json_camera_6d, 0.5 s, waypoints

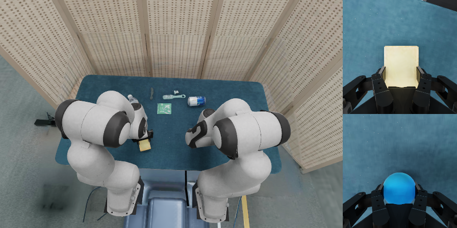R 179 157 1205, -3 49 87, -5 87 -49, 51. L -174 173 1193, 3 64 76, -96 22 -15, 55. Camera 1159, 2 -49 -87
{"right": {"position": [0.179, 0.157, 1.205], "rotation": [0.998, 0.056, 0.003, -0.047, 0.872, -0.487], "gripper": 0.051}, "left": {"position": [-0.174, 0.173, 1.193], "rotation": [0.268, 0.731, -0.628, -0.963, 0.223, -0.151], "gripper": 0.055}}

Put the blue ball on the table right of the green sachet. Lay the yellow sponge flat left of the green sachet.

{"right": {"position": [0.174, 0.154, 1.211], "rotation": [0.998, 0.063, -0.007, -0.058, 0.870, -0.489], "gripper": 0.011}, "left": {"position": [-0.179, 0.178, 1.198], "rotation": [0.265, 0.726, -0.634, -0.964, 0.221, -0.149], "gripper": 0.015}}
